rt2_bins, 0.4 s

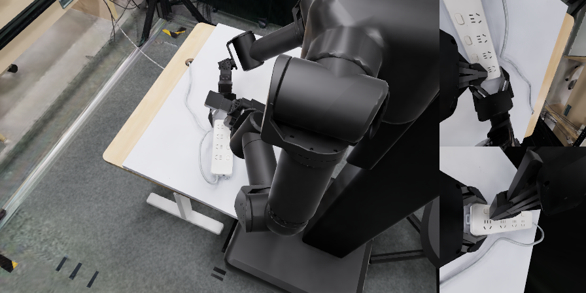R 277 -71 17, -26 66 -70, 93 37 0, 71. L 256 -60 69, 45 -25 -86, 6 -95 31, 0. Camera 20 525 976, 21 -46 -86, -91 -41 -1

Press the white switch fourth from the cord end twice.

0 129 126 133 128 128 128 17 121 132 145 128 128 128 255
